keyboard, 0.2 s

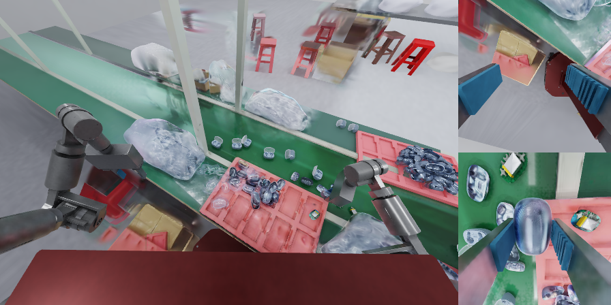R 462 713 264, 5 100 7, -55 9 -83, 38. L -384 548 288, 0 100 -3, 100 0 0, 74. Base. Camera 814, -1 81 59, 100 1 0

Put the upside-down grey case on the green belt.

R> d54 f1 w11 i1 e4 x5
